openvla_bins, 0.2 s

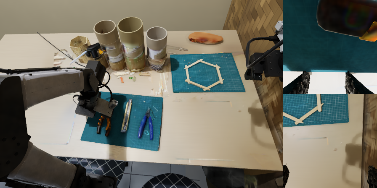R 350 -50 432, 10 22 97, 99 7 -11, 91. L -219 65 628, -32 42 85, -16 86 -48, 43. Camera 572, -8 -50 -86

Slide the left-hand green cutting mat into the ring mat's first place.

130 127 125 132 128 128 250 141 127 127 131 123 132 117
